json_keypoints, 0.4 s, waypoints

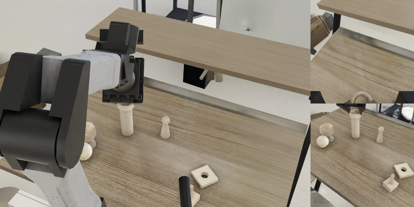R 333 109 102, 65 32 -68, 43 -90 -1, 36. Camera -266 -279 696, 68 35 -65, 46 -89 0
{"arm": {"points": [254.5, 70.2, 184.2, 320.8, 134.2, 102.4, 345.1, 83.5, 101.7]}}

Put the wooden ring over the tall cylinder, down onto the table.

{"arm": {"points": [254.1, 69.3, 142.7, 330.0, 117.3, 62.4, 338.6, 99.3, 62.3]}}
